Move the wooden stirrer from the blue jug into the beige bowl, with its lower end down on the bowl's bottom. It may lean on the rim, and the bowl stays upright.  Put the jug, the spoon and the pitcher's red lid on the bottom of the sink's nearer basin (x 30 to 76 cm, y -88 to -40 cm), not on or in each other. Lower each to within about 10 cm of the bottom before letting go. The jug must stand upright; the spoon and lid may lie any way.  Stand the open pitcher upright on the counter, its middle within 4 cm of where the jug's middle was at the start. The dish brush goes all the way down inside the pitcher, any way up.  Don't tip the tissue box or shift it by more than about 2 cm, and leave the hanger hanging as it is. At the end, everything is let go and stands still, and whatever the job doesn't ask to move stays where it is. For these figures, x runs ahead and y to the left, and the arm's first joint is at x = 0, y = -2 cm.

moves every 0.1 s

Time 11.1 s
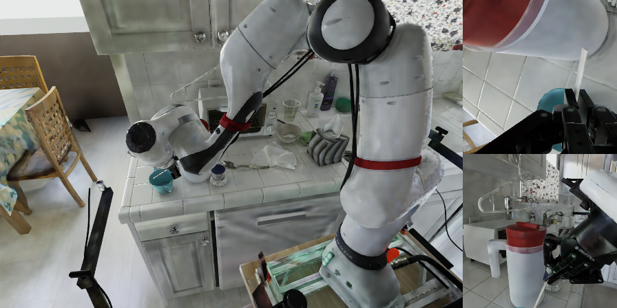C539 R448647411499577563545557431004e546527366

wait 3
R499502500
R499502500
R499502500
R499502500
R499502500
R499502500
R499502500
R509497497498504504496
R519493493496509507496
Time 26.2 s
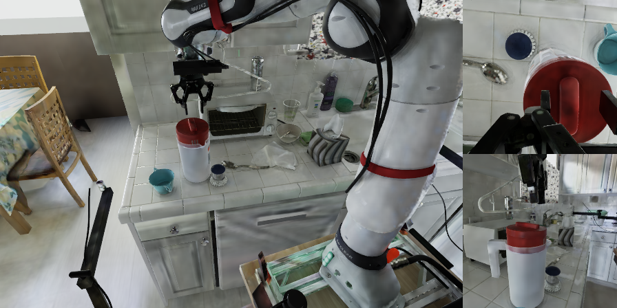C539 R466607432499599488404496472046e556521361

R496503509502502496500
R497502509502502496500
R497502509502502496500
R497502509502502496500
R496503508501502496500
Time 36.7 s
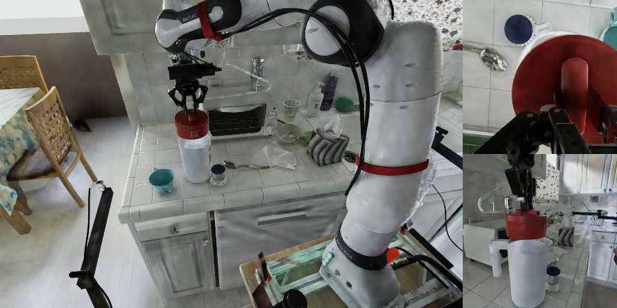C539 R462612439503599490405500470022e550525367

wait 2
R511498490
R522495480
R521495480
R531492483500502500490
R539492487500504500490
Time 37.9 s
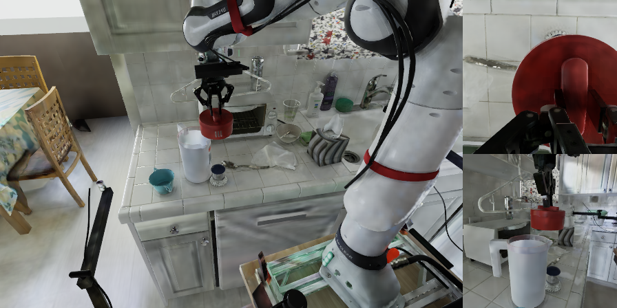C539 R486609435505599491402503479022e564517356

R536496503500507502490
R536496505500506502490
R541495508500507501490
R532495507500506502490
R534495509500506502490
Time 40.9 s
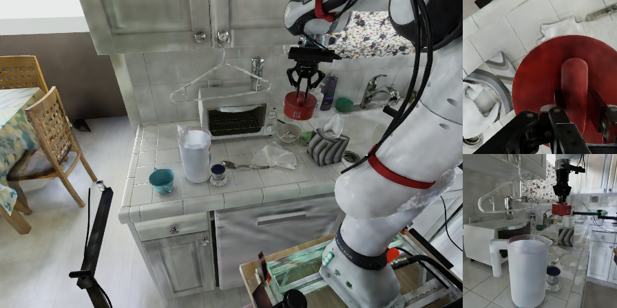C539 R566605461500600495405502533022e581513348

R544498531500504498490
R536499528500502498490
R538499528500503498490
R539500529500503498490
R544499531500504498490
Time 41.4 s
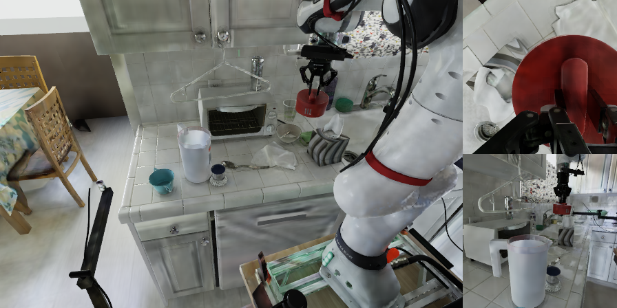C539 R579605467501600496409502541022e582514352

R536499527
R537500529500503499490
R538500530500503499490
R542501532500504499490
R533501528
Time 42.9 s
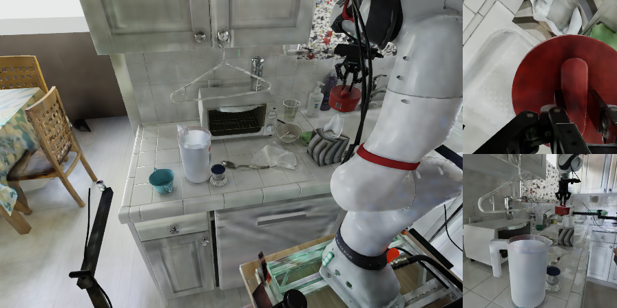C539 R619609485502600498422503562022e585521373

R540506532499505500490
R532504527
R533505527499502501490
R532505527498502501490
R533504526498503501490
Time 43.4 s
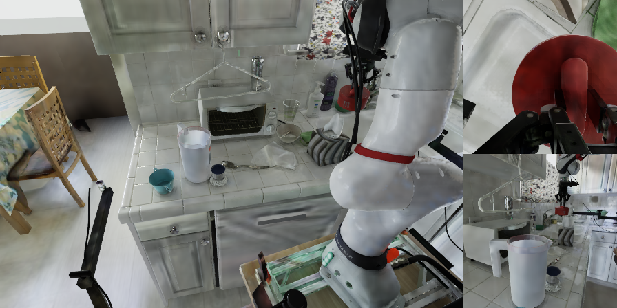C539 R632611492502600499428502569022e588526381

R532504525498502500490
R527504523498501500490
R521503521498500500490
R516502519
R512501516498499501490
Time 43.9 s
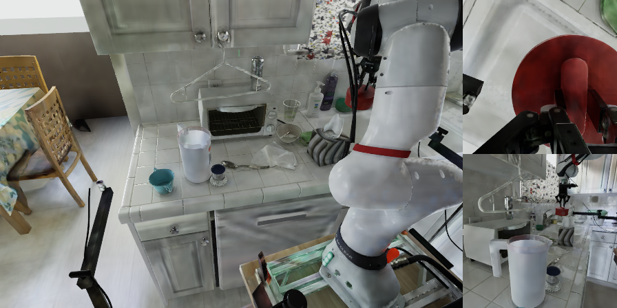C539 R641613497502600499432502573022e591532388

R510500514
R509500513
R508500512499498501490
R508501512
R507501511498498501490
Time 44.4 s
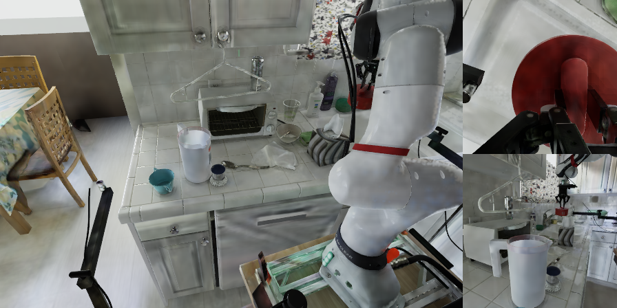C539 R645613499502600500434501575022e593534391

R504500510498497500490
R501500509498497500490
R499500508498497500490
R498499507498497501490
R498499506498497501490
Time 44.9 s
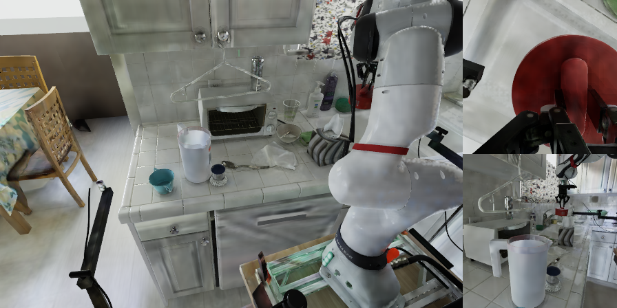C539 R646614500502600499434502575022e593536392

R498499506498497501490
R499499507499497500490
R500498507
R500497505
R499496503
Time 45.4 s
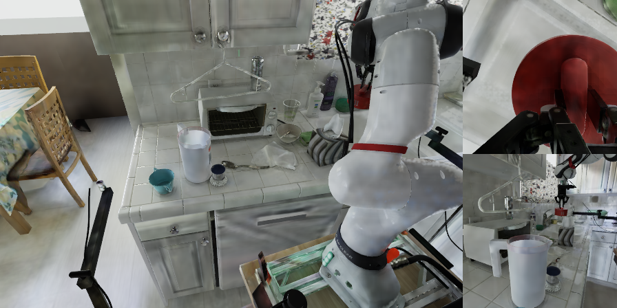C539 R646614501501600498432502573022e593538394

R499497501
R499498499
R500499498
R500500498
R500500498
R499500498
R499501498
R499501498
R499501498
R499501498
R499500498
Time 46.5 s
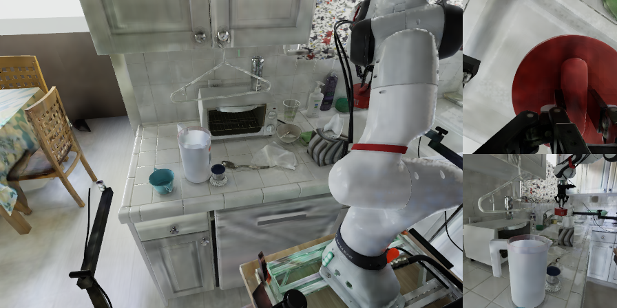C539 R646614501502600498432503573022e593538395

hold
hold
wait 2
R499513503
R500528507499500501490
R500527508
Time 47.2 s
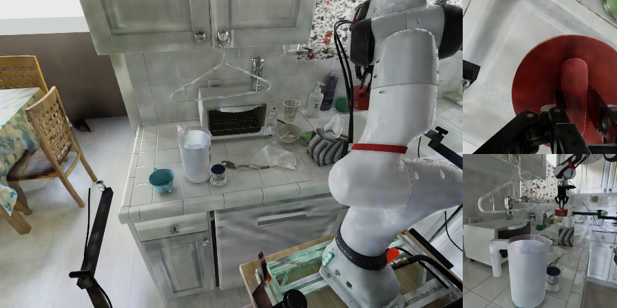C539 R646616501500600497432503573022e593538395

R502536514
R504543518
R505549521500499500490
R506540518
R507541519
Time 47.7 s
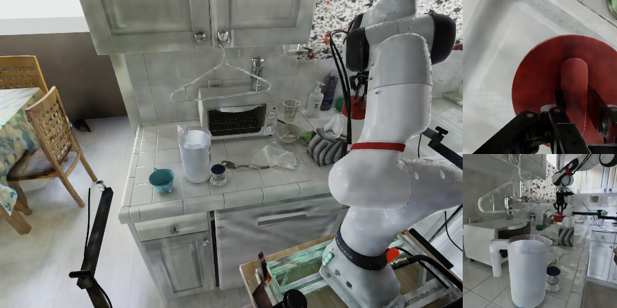C539 R645630503500600494432504573022e594544399

R508541522500500500490
R508545525
R508536523
R509540524
R508542524500500500490
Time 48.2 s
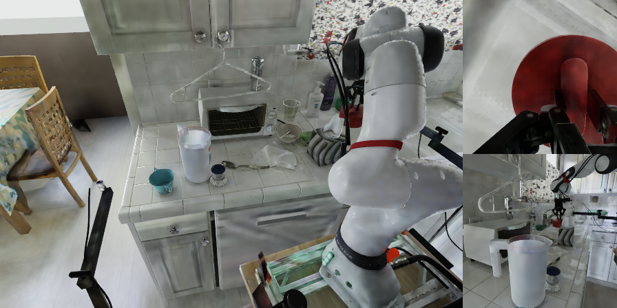C539 R645643506499600493432505573022e595551404

R508546525
R509552524500500500490
R510555523499500500490
R510554521
R510554519499501500490
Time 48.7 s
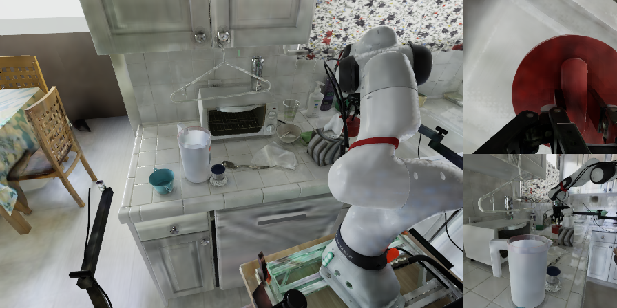C539 R646660509498599489431507572022e598563410

R510554517499501500490
R509549515499501500490
R510550510498502501490
R510551506497502501490
R509544503497502501490
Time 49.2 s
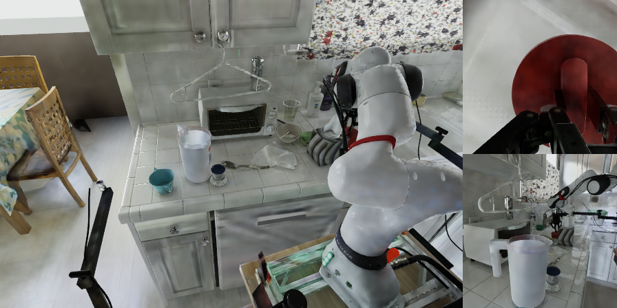C539 R649677510498599486430509571022e602577413

R509545497496503501490
R509545492495503501490
R507536493496503501490
R509536488495503501490
R510537482494503501490
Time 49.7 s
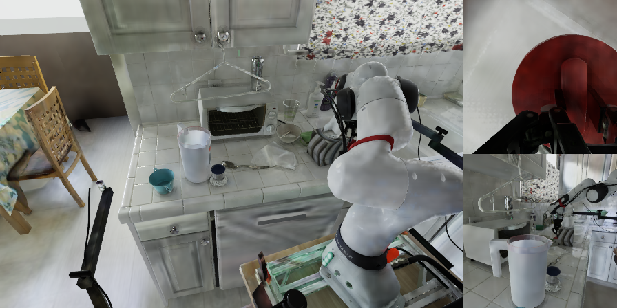C539 R651690505497598480431512571022e605587414

R508529485495502501490
R509530483495502501490
R508528484495501501490
R508527483495501501490
R507522488496501500490
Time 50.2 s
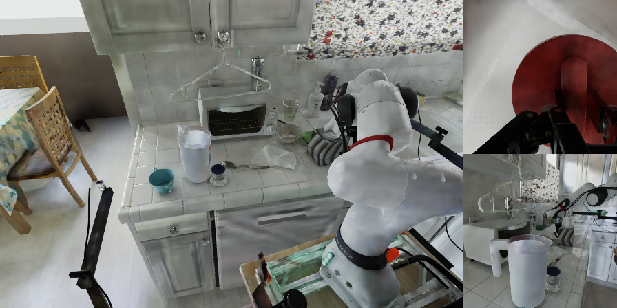C539 R653699498495597475432515572022e607592414

R507520489496500500490
R507517491496500500490
R507516491496500500490
R507515492497499500490
R508515493
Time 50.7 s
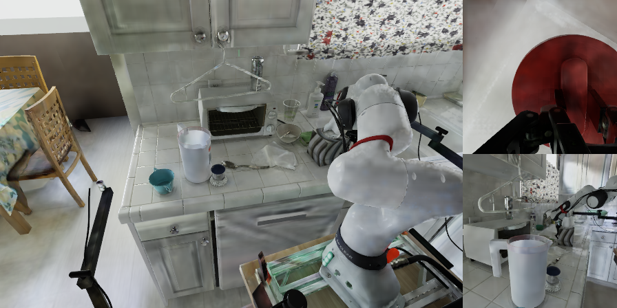C539 R654703495493596471432517572022e608595414

R507514493497499499490
R507513493
R507513493
R507511494
R507509496e507517497
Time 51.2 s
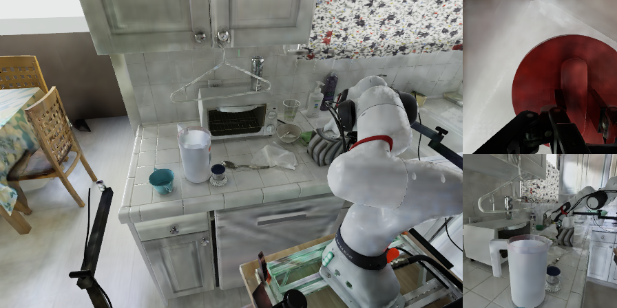C539 R654706493493595470432517572022e609596413

R507508497e507516497
R506507498498499499520e507516497
R506507498498499499520e507516497
R506507498499499499520
R505506499499500499512
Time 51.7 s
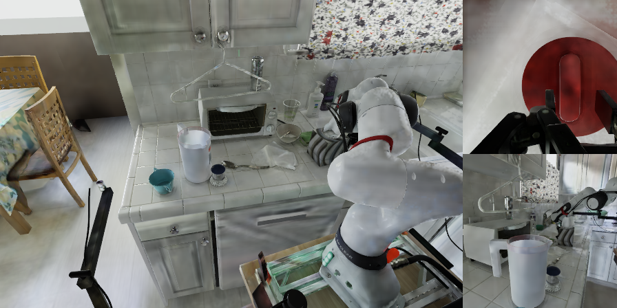C539 R655707492494595469431519570040e610598413

R503504501
R501502502
R499500503
R499499502
R498498501
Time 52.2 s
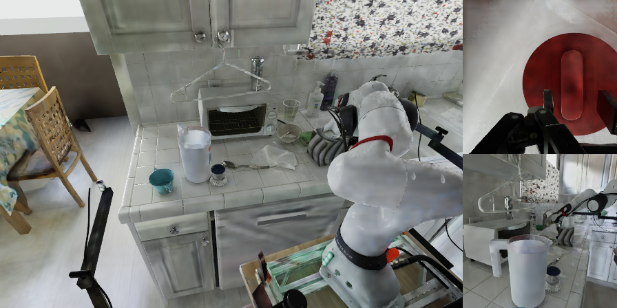C539 R656708492494595469432519570042e611601413

hold
hold
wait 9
R496488509502500500500
R493476519505500499500
R489458534509500499500
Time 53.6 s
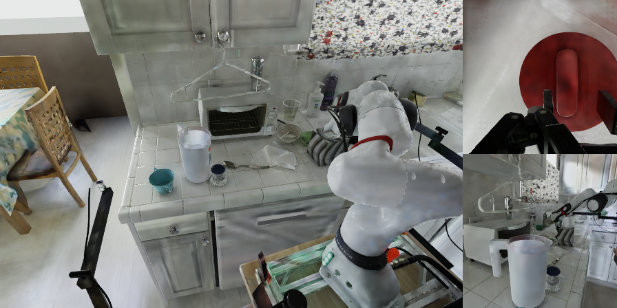C539 R655705495495595470432519571042e610599413

R486445546512500498500
R482436548513500499500
R479433545513500499500
R476431533512501500500
R473430522510501500500
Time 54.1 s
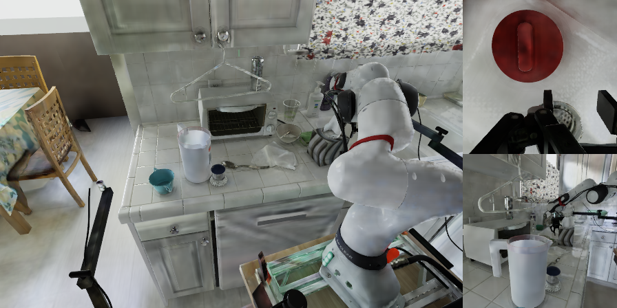C539 R649682511499599483431512572042e605586414

R469429506508501501500
R467427493506501502500
R466428479504501502500
R466429468503501502500
R464434460502500501500
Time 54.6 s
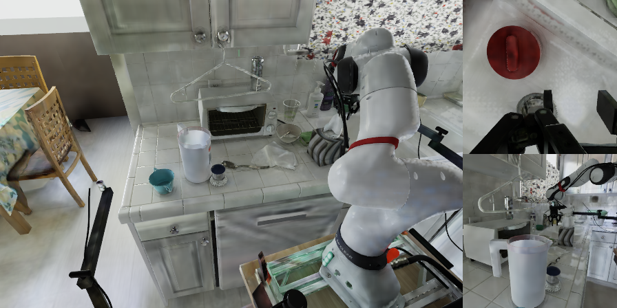C539 R637656511498599489430507572042e596561409

R462437455502498501500
R458443451503495500500
R455448449504492500500
R458458452504490501500
R461466455505489501500
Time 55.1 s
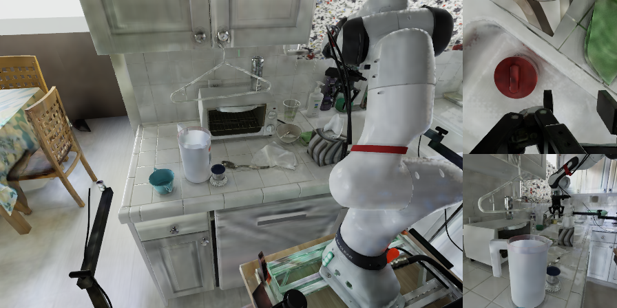C539 R620636497498599489425506566042e587537394

R467472460505489501500
R479481470505491501500
R479484473505490501500
R477485475506488501500
R472483474506486501500
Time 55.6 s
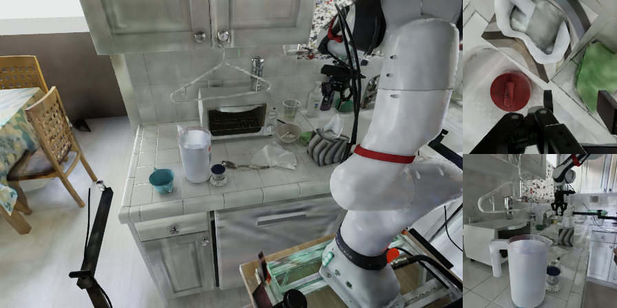C539 R609630486498600491419504558042e583526381

R477485480506488501500
R475484479506488501500
R474485478507487501500
R470485476507485501500
R476487481506488501500
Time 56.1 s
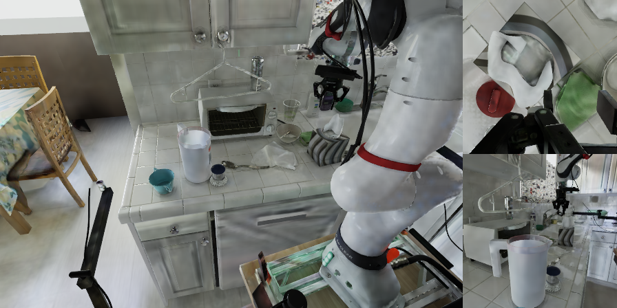C539 R597626477498600493411501546042e582519369

R475488480506488501500
R474489480507487501500
R470490478507485501500
R476491483507488501500
R475491482507488501500
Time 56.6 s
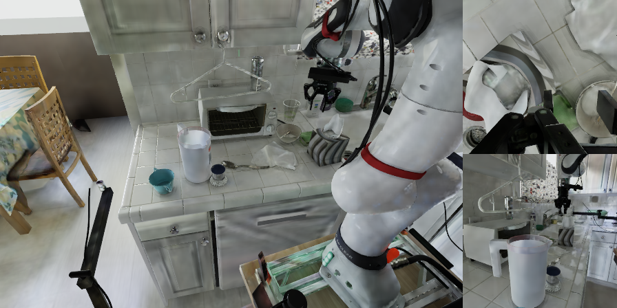C539 R584624468498600496405499533042e581515358

R474491482507487500500
R470492480507485500500
R476493485507488501500
R474493484507488501500
R473494484507487501500
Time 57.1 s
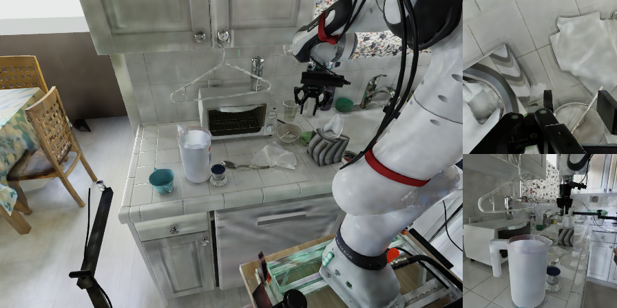C539 R572623459498600498402498519042e581513349

R469495482507486501500
R475495487506488501500
R474495486506488501500
R472496486507487501500
R468496484507486501500
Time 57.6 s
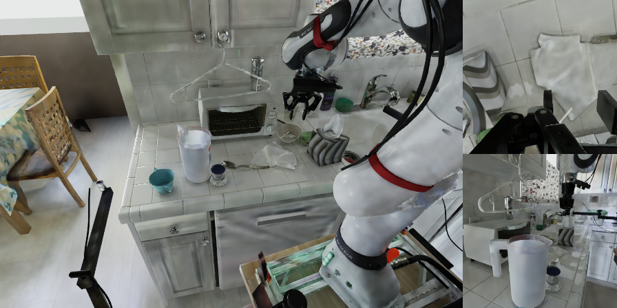C539 R560624451498600501400498504042e582513341

R474496488507489501500
R473496488507488501500
R471497487507488501500
R467498485507486501500
R473497490506489501500
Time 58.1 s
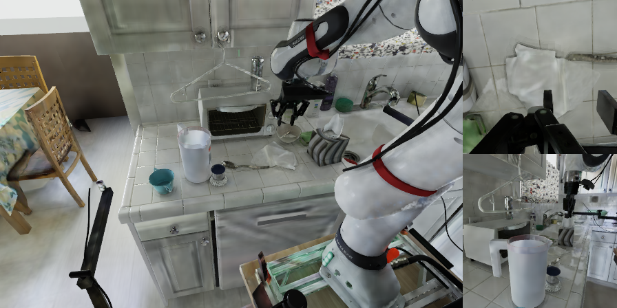C539 R547625442498600504401499490042e582512335

R472497490506488501500
R470498490506488501500
R465499487507486501500
R471498491506489502500
R470498491506488502500
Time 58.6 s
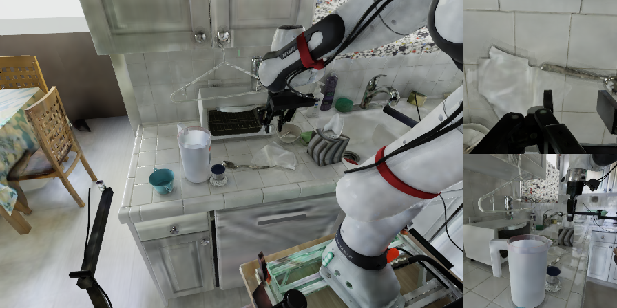C539 R535627434499600507403500476042e582513331

R468498491506488502500
R463500489506486502500
R469499493506489502500
R467499493506488502500
R465500493506488502500
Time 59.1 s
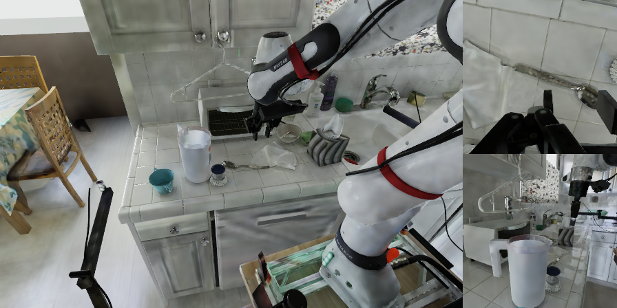C539 R523630427498599510407502463042e582513330

R460501491506487501500
R467500495505489501500
R465501496505489501500
R462503497505489502500
R455506496505487502500
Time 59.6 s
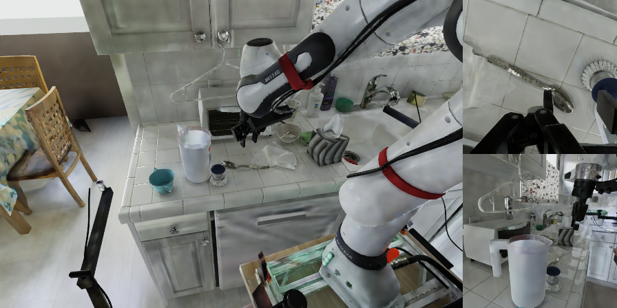C539 R512631420498599514414505449042e580513330

R462506498504490502500
R459507498503490501500
R457507499503490501500
R450508499504488501500
R455505502503491502500
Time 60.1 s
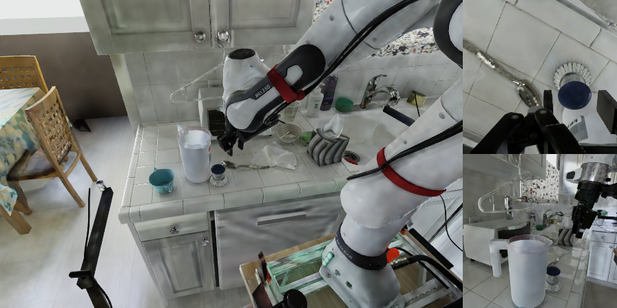C539 R500635414497599517423509436042e576513333

R452506502503491502500
R450507503503491501500
R445509501503489501500
R451507503502492502500
R449509503502492502500
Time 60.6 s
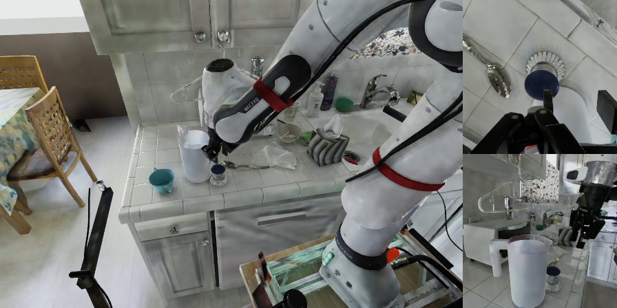C539 R487639410497598520433513427042e570513339

R447510504502491502500
R442512502503489502500
R450510503502492502500
R448511503501492502500
R446512504501491501500
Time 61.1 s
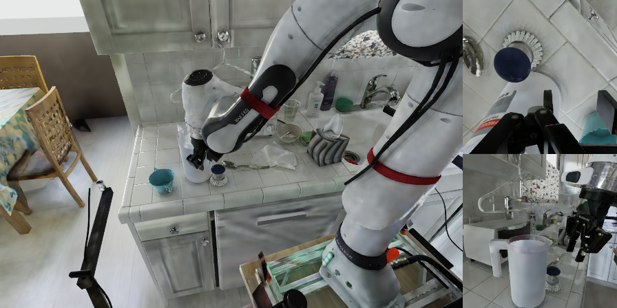C539 R474643406497597523444518419042e563515347

R441513504502490501500
R449511504501492502500
R448513504501492501500
R447514504501491500500
R443515503502490500500
